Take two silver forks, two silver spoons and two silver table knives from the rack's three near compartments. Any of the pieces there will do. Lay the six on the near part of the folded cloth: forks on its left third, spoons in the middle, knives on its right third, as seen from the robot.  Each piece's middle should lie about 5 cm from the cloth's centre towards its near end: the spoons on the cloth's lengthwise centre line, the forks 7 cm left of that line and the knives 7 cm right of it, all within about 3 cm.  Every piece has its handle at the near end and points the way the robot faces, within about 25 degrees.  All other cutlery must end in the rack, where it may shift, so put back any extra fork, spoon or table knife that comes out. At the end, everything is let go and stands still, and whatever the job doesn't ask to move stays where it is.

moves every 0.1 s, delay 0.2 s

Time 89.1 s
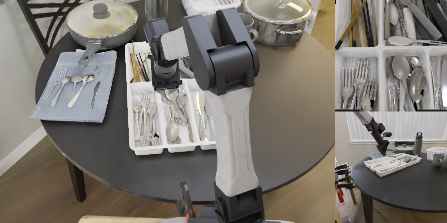C545 R504678447496583556600498509015

R547511477514495503500
R540510480514496502500
R534510482514496501500
R526509488512496500500
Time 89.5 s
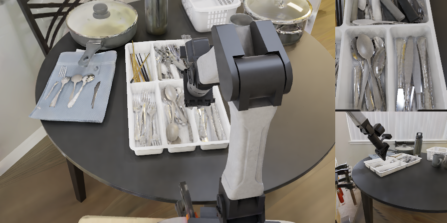C545 R524681436496577563600500507015

R520508490511496500500
R512506495509496500500
R507505496507496500500
R501504499505496500500
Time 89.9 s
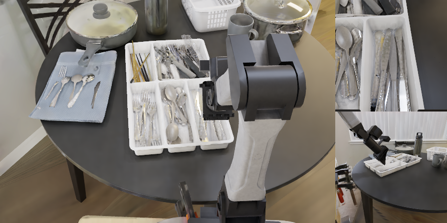C545 R533683430497572570600499505015

R498504499503496500500
R497505498501496500500
R497507496500496500500
R497508495500496501500
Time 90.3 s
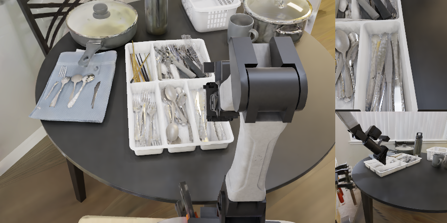C545 R534682431498569572600498505015

R497508495500496501500
R498508495
R499506497
R499505498
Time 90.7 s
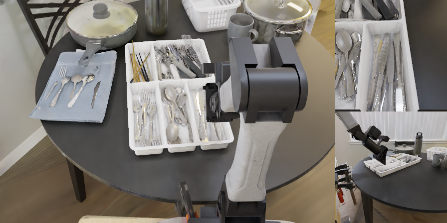C545 R533683431495568573600498508015

R500504499
R501505498
R501506497
R501505497
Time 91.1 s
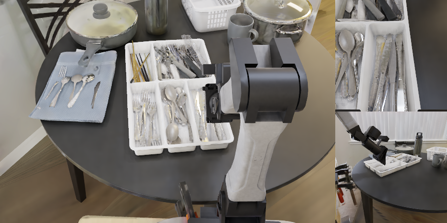C545 R533682431494568573600499509015

R500504497
R500502498
R500502499
R500502499
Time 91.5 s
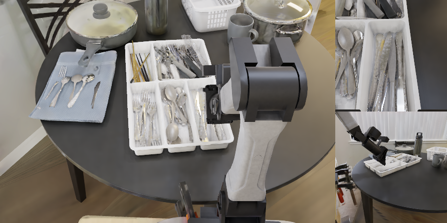C545 R533683431494568573600499509015

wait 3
R497501503499502500500
R494502507497504501500
R492502511496506502500
R491499516497507502500
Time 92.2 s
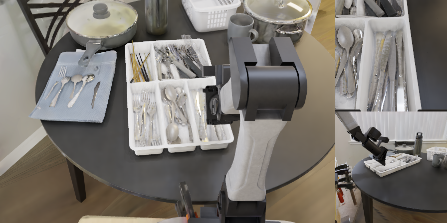C545 R533685430494570571600499509015

R491495517498507502500
R493496514498507502500
R495498511497507502500
R497499508497506501500
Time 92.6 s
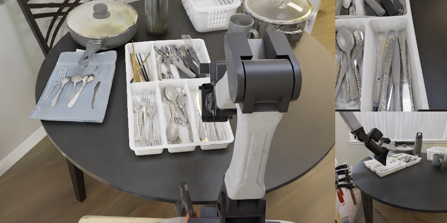C545 R530685434495571570600501506015

R496499508497506501500
R495498508497506501500
R495498509497506501500
R496497507498505501500
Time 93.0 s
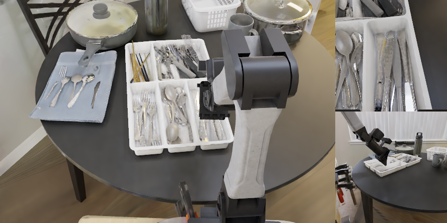C545 R529686435497573568600503502015

R498497505499504500500
R499497503499503500500
R499497504
R499497504
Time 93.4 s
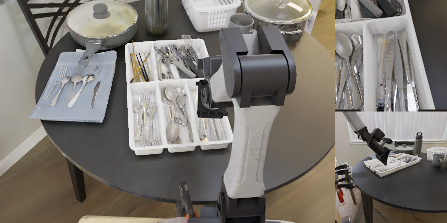C545 R529686436498573568600503500015

R499497504
R499497504
R499498502
hold
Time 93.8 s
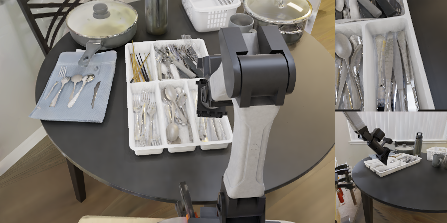C545 R528686437498574568600503499015

hold
hold
hold
hold
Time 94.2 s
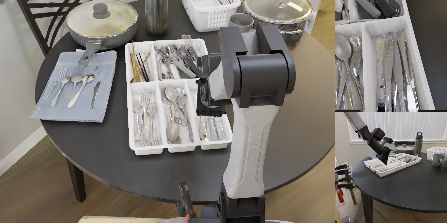C545 R528686437499574567600503498015

R499501508
R498502515
R497507525
R496510528
R496511525500499500500
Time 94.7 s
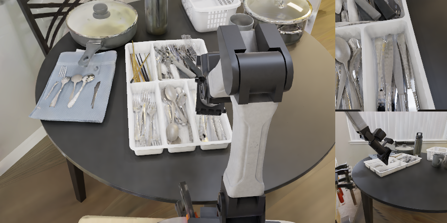C545 R528687441499574567600503498015

R497512516499500500500
R498512510498500500500
R499511505
R500511502498500500500
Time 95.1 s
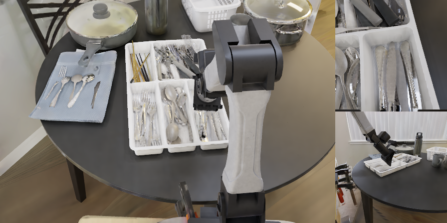C545 R527692447499576565600503498015

R500510500498500500500
R500509501498500500500
R500506501
R500505499
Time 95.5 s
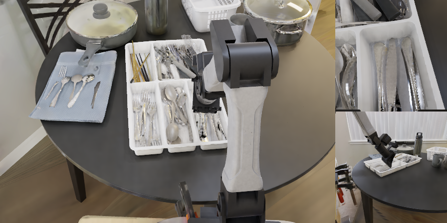C545 R527695448499578563600503498015

R500506497498500500500
R501508495
R501507496
R500504497
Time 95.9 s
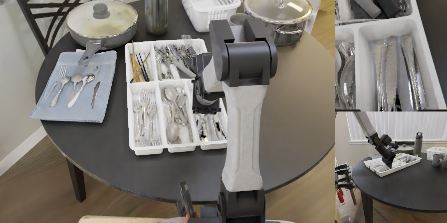C545 R527697447499578562600503498015

R500502498
R500502498
R500502498
R500502498
R500502498
R500502498
R500502498
R500502498
R500502498
R500501498
R500501498
R500501498
hold
R500500501500500500485
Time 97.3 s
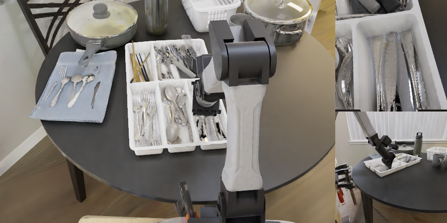C545 R527698446500579561600502498015

R500499502501500500485
R500499502501500500492
R500499502501500500492
R500499502501499500492
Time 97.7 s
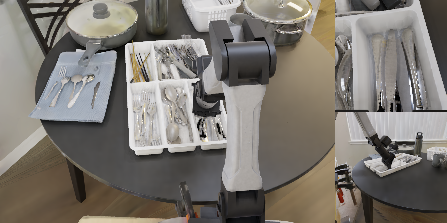C545 R527698446500579561600502498008

R500492502
R500486502
R500474502
R500463501
R500449502
R500439505
R500444508
R499453508
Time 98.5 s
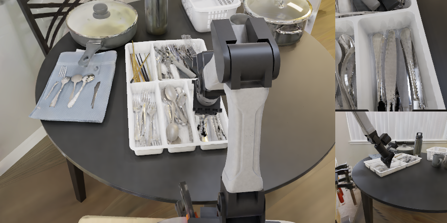C545 R527693444500581559600502497008

R500469503
R500479500
R500481501
R500479504
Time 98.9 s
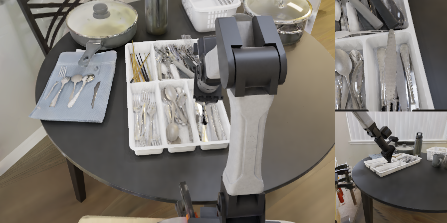C545 R527685446500580560600502498008

R500478506
R499477507503500500492
R499478508504500500492
R500483508504500500492
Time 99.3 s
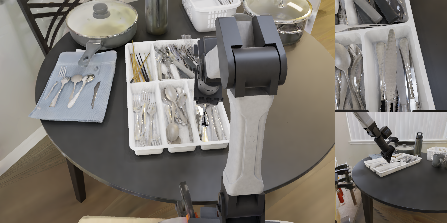C545 R527684444500581559600502497008

R500492503
hold
R501505497
R500504498
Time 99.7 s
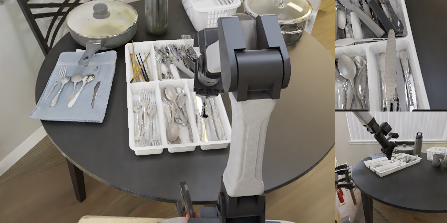C545 R527678447499578562600503498008

R500504499
R500504499
R500504499
R500504499
R500503499
R500503499
R501503499
R501503499
R496502501499499500492
R491500503
R476497510498497500492
R464494517498495499492
R449492524497494500492
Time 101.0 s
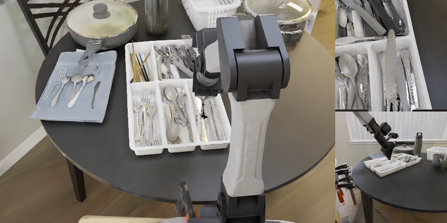C545 R525678447499579561600502499008

R441493524496495499492
R438496522496496499492
R438499518495497498492
R440502515495499497492
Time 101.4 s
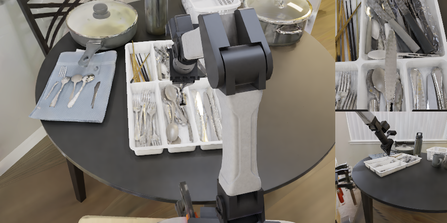C545 R504674458493578562599501510008

R441503516495501496492
R441506514497502497492
R441509513498503497492
R443518510498506498492
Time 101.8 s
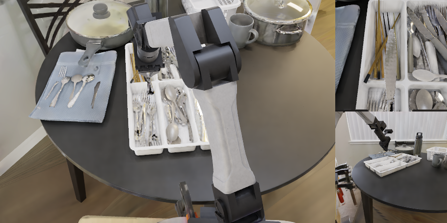C545 R480672465491578562599499516008

R444526509498508499492
R455534505497510500492
R466539501496511501492
R480538498495511501492
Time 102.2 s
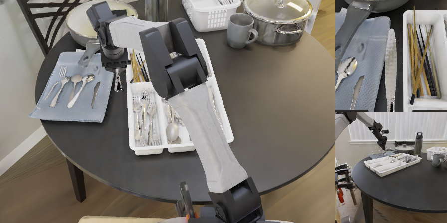C545 R457675470491577564599499514008

R488535499496511501492
R492529500497510502492
R493525500498509502492
R493521499498507502492
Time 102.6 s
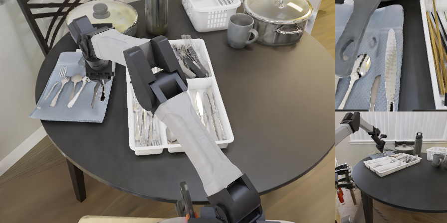C545 R450686470496579562600501507008

R493519499499506502492
R494517498499505502492
R496517498499504501492
R497514500499503501492
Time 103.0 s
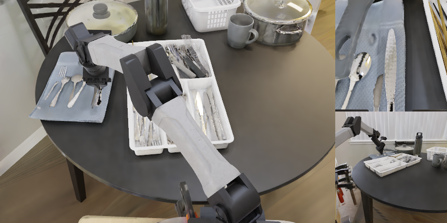C545 R448690470497579561600502502008

R498512501499503501492
R499510501499503501492
R500510500
R500510499
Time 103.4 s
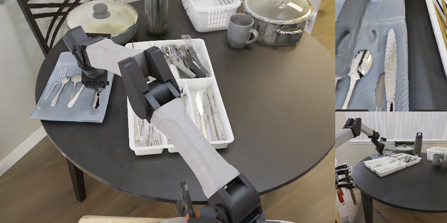C545 R447692470497579561600503500008

R501510499
R501510499
R501510499
R501510499
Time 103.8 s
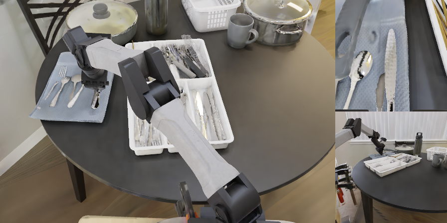C545 R447692470497579561600504500008

R501509498
R501506498
hold
hold
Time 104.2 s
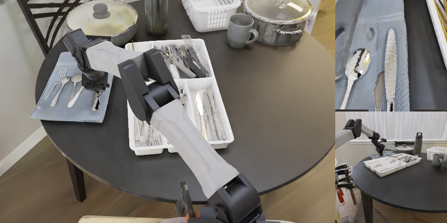C545 R447695469498580560600503498008

R499498501
R499498501
R499498501
hold
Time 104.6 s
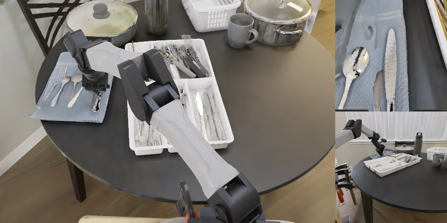C545 R447694469498580560600503498008

hold
hold
R500500500500500500514
R500500500500500500510
R500500500500500500509
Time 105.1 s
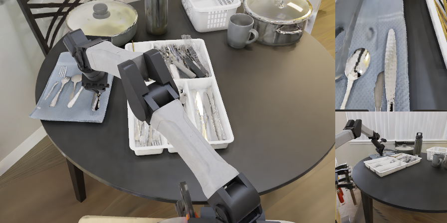C545 R447694470498579561600504498008

hold
R501502499
R501502499
R501502499
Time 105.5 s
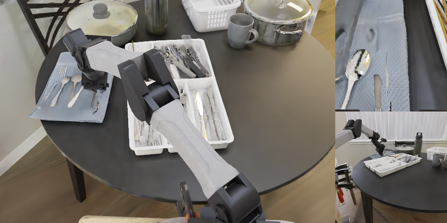C545 R447694470498579561600504498015

R499490498501500500500
R498478497502500501500
R500467490501500500500
R501457482501499499500
R503441470501500499540
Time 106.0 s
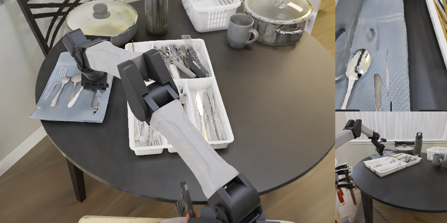C545 R447695468499580560600502498015

R504429463502500500540
R505431457503501502540
R507441454503501503523
R510458457503502504510
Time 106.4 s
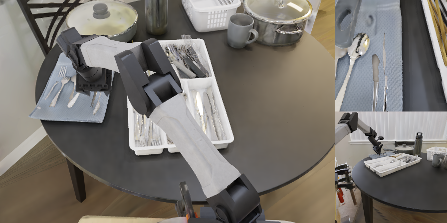C545 R448683456501581558600498500063

R509470463503502505500
R506476473504502506500
R503475480505502507500
R499473490507502508500
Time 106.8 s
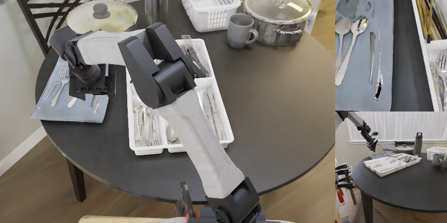C545 R453677440503583555600496500073

R497472496507502508500
R495473502507501508500
R496476504506501507500
R497479504506501506500
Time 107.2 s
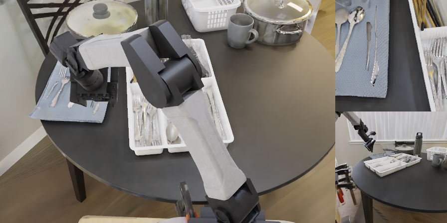C545 R453675436502583556600498499073

R498480503505501505500
R498480503505501505500
R497479503505500505500
R497481503505500505500
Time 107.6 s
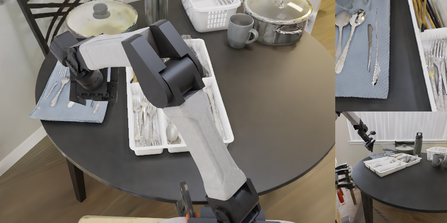C545 R453675436502582557600499498073

R497486504504500504500
R498494502
R500502500
R502506498
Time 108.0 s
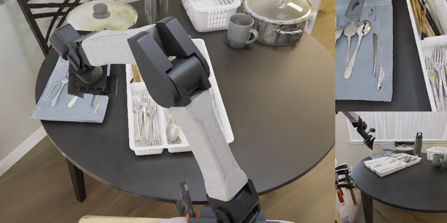C545 R452668438497579562600505498073

R502506498
R501504499
R501504499
R501504499
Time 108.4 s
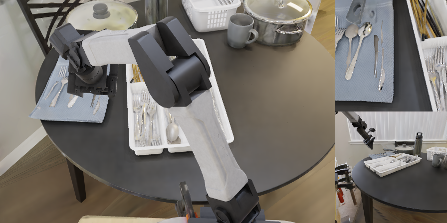C545 R452669438497579561600505498073

R501504499
R501504499
R501504499
R501503499
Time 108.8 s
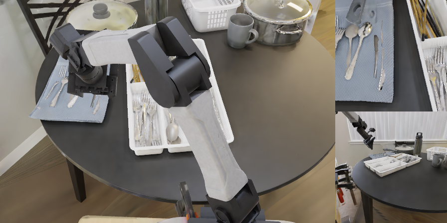C545 R452669438497579561600505498073

R501503499
R501503499
R501503499
R501503499
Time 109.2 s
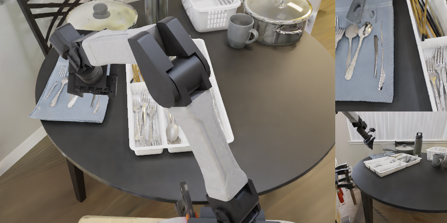C545 R452669438497579561600505498073

R501503499
R501503499
R501503499
R501503499
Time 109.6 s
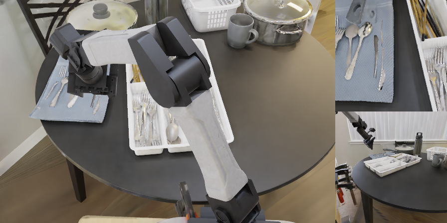C545 R452669438497579561600505498073

R501503499
R501503499
done
